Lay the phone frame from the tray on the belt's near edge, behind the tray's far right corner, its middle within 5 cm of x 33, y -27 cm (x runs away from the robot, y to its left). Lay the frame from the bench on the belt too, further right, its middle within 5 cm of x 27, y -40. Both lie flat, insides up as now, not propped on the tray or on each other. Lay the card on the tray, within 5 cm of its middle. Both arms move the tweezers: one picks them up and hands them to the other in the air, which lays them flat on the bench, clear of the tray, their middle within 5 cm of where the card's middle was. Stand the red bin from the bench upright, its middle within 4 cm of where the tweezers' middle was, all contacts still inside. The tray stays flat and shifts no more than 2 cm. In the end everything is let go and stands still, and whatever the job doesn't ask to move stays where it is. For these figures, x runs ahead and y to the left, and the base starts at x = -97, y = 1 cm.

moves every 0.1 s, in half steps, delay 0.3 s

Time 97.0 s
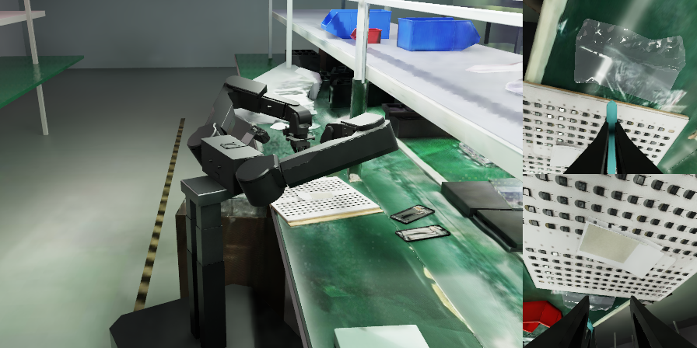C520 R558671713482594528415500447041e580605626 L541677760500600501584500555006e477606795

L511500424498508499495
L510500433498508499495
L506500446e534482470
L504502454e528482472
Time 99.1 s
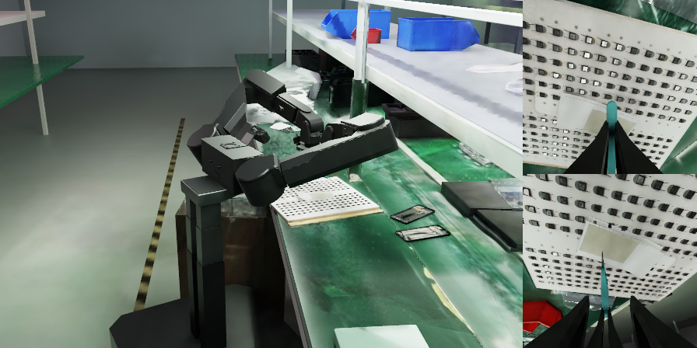C520 R558671713482594528415500447041e580605626 L549677731500600501585499553006e497598780

hold
hold
hold
R497510505500500500495
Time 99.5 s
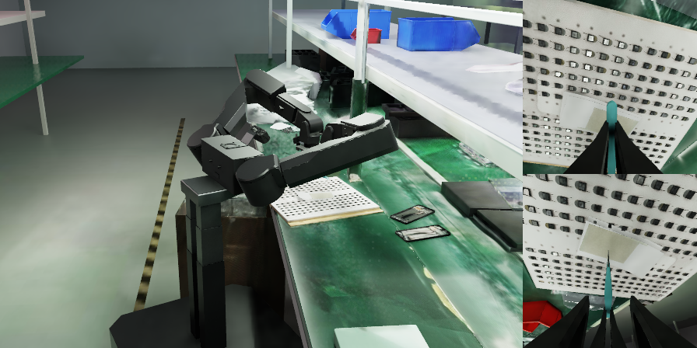C520 R558671713482594528415500447041e581605626 L548677730500600500586499552006e497598780

R497520510500500500495
R493526510
R491522509
R491518509
R492518507
R491518504
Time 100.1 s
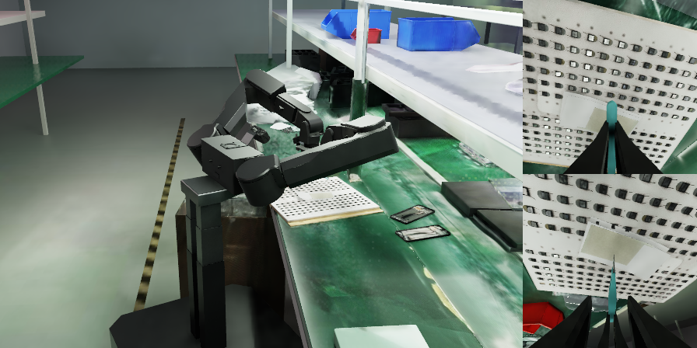C520 R559674714483594530415501448036e581607627 L548677730500600500586499552006e497598780

R493520501
R496518500
R494514499497498501465
R491508500498498499465
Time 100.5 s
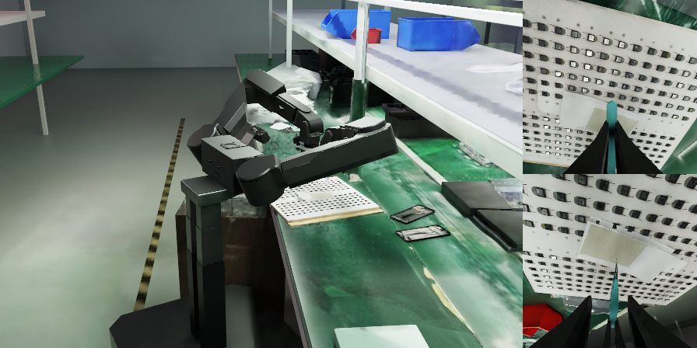C520 R559676716483594530415501448036e582608629 L548677730500600500586499552006e497598780

R493504501498498499480
R496502503498498499494
R496502503498498499494
R496502503498498499494
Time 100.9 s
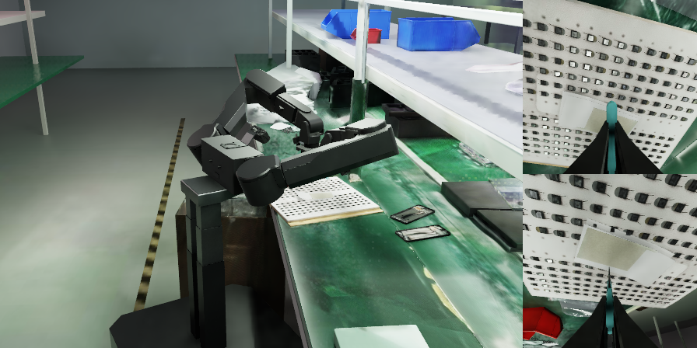C520 R558678715482594529415500447007e582609629 L548677730501600501585499552006e497598780

R496502503
hold
hold
hold
L501498498500500500535
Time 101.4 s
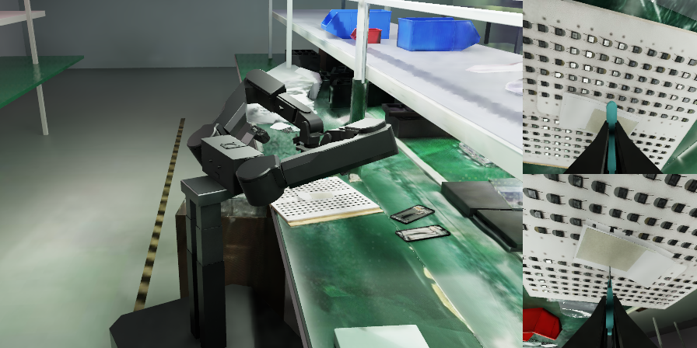C520 R558678715482594528415500447007e582609630 L548677730500600501585499552006e497598780

L503498499500500500535
L501498503502500501527
R503496499 L501500507502498501507
R504496497 L501502507
R504496497 L500502504
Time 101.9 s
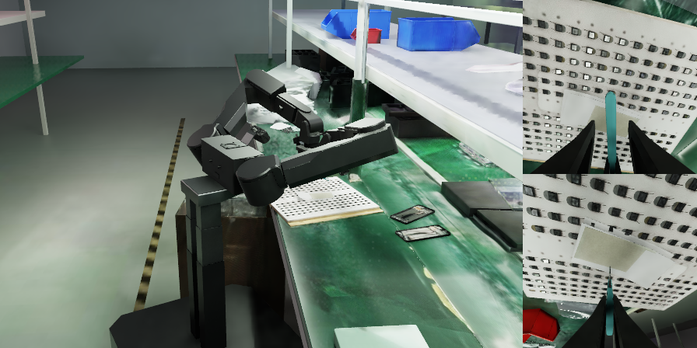C520 R557679716482594528416500446007e582609631 L548677729501600500586499551036e497597780

R503496499 L500500504
R505496491 L500492504
R506496485 L501488507
R507498461502496501494 L505478525500496500500
R505500439500490500494 L511466544498494499500
R505500426500492500494 L520468569498490495500
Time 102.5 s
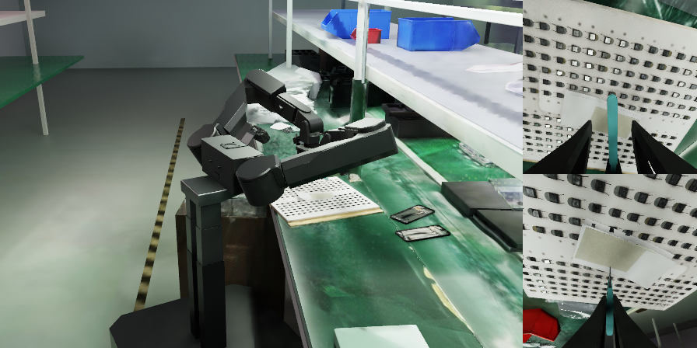C520 R558678715483594528415500447007e582609628 L548676729499600500586500551039e496598781

R505498426500492500494 L523478580498488495500
R503496425498490499494 L521490585502488496500e468504522
R507494427499490497494 L522496586502486496500e474506520
R506494429501490498494 L520494587502486496500
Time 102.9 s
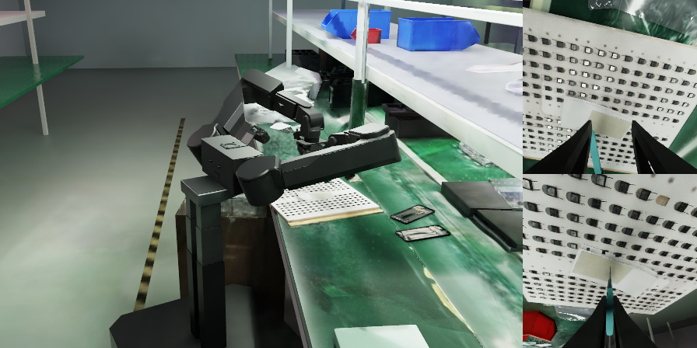C520 R560679705480594528418500443007e582611619 L549673736498600499586502551039e493598783

R506494429501490498494e487520425 L521490588502488496500
R509494428501492498494 L519496589501488498500
R504494432502492501494 L520500590501488498500
R505498430500490500494 L516504590501488498500
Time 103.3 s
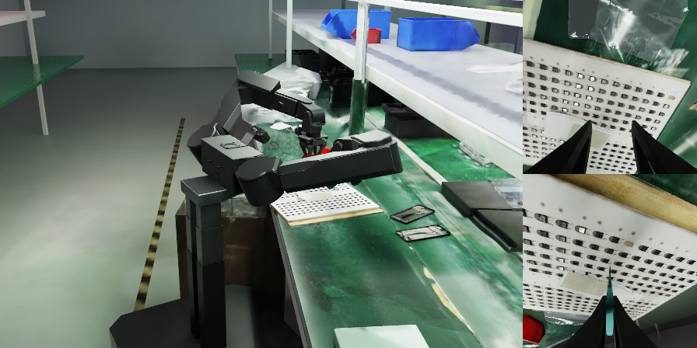C520 R562679690479594526422500437007e581613605 L552672750499600499583501555039e488600787

R505498430500490500494 L516510590500486500500
R507498431500492500494 L514508589500488500500
R508498429500492500494 L513508591500488500500
R509502432501492498494 L513508591500486500500
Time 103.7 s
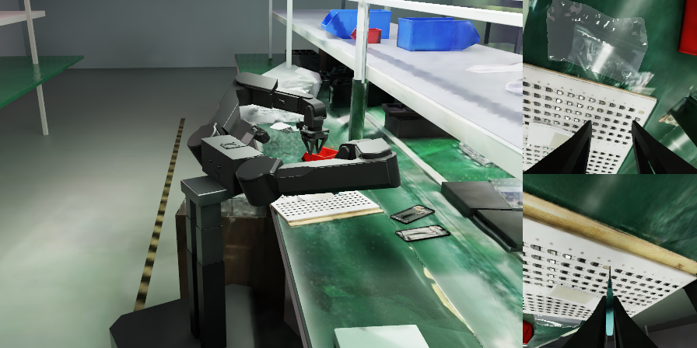C520 R564679675476594525428500431007e576618590 L555670766500600500581500559039e486603790

R512508434502494496494 L512510592500486500500
R509522439501494498494 L512510592500486500500
R507532443500494500494 L510510593502486501500
R504540446498494504494 L509508591502486501500
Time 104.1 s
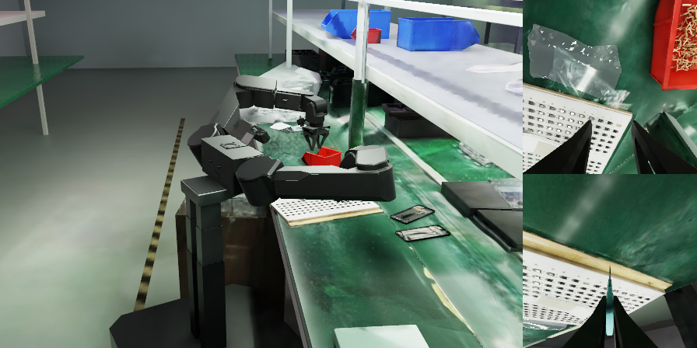C520 R565680663475594523432500427007e572621580 L558670779501600499579500562039e486605792

R506542446498496504494 L511508583500488500500
R505522469e488530476 L507510556500490500500
R502520474501500503494e489528478 L505510530499492502500
R501522473504496502494 L502506513
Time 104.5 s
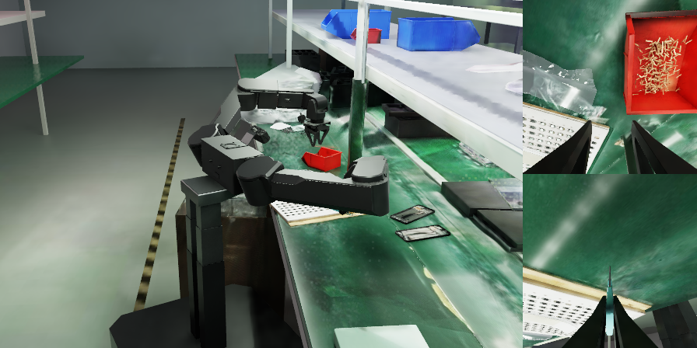C520 R567687651475595521437500423007e567627572 L560670794501600500576499565039e487608793

R503526468 L503508511
R502512483 L501510507
R500506491499498502494 L500512504
R500508491 L499510502
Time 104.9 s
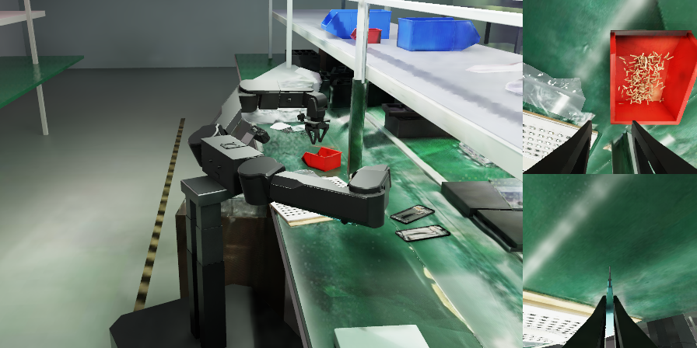C520 R568692644474594521438500422007e565632568 L561670800502600500573498568039e489610793

R501516494 L499510502
R500516496 L499510502
R499516497 L499510502
R499512497 L500508500
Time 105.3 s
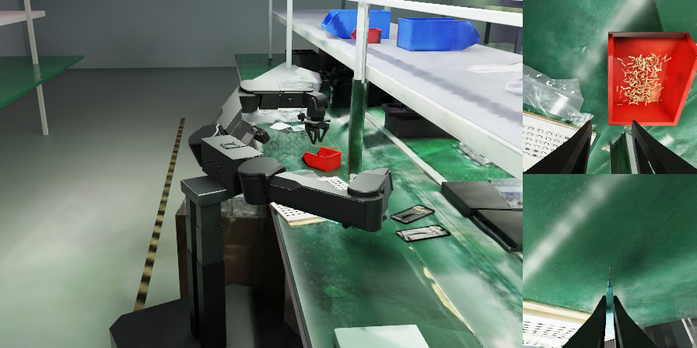C520 R568694643474594520439500421007e564633566 L561670800502600500573498568039e489610793

R496512498
R498512499
R496510498
R498506499502500501529
